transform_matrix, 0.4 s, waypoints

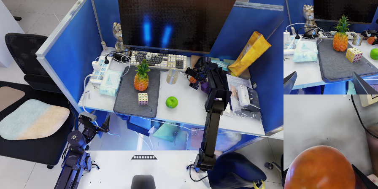R 565 -380 32, 34 2 -94, 82 -50 29, 87. L 232 224 164, 92 -39 -7, -38 -92 10, 88. Camera -116 19 902, 54 -1 -84, 0 -100 1
right matrix: 0.466 0.818 0.338 0.565 0.866 -0.500 0.015 -0.380 0.181 0.286 -0.941 0.032; gripper: 0.087
left matrix: 0.107 -0.380 0.919 0.232 0.067 -0.919 -0.388 0.224 0.992 0.103 -0.073 0.164; gripper: 0.088

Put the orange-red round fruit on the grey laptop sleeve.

right matrix: 0.471 0.809 0.351 0.567 0.861 -0.508 0.014 -0.380 0.189 0.295 -0.936 0.034
left matrix: 0.107 -0.380 0.919 0.232 0.066 -0.919 -0.388 0.224 0.992 0.102 -0.073 0.164
